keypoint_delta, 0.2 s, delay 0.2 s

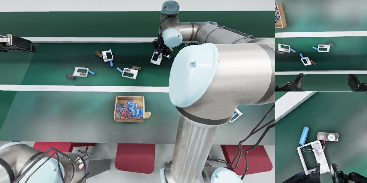R 133 707 579, 0 100 0, 78 0 -62, 25. L -378 342 310, 2 88 47, -100 0 5, 87. Camera 766, -2 91 42, 100 2 0

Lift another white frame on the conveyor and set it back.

R445501523497499485503499514 L500500500496500500505500500
